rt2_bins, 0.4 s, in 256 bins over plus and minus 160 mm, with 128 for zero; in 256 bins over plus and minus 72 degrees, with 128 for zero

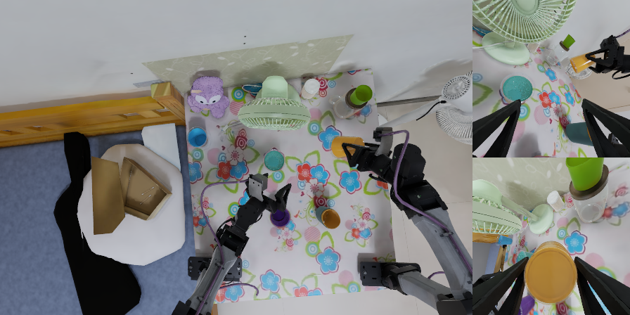R 429 -140 196, 58 47 -66, 9 -85 -52, 63. L 317 95 169, 69 -63 -36, -35 -72 60, 89. Camera 329 162 1057, 7 7 -99, 1 -100 -7

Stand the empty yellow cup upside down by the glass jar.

0 156 99 115 103 129 134 80 136 134 118 152 120 122 0
